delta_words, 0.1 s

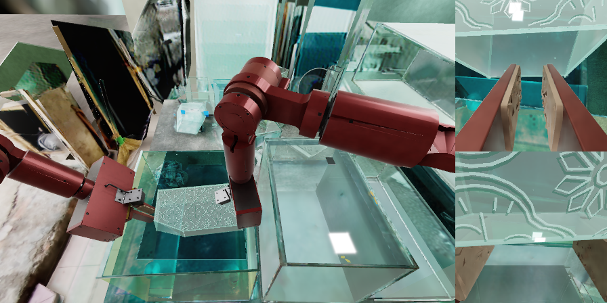R 37 433 270, 8 98 16, -15 -14 98, 54. L -171 436 251, 56 82 13, 11 8 -99, 13. Base. Head 0 44. Camera 688, 1 69 72, 100 -1 0

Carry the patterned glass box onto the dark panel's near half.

R left 1 down 4 near 1 tipleft 1 close 1 L left 2 down 3 near 1 tipaway 0 close 1 B500500500
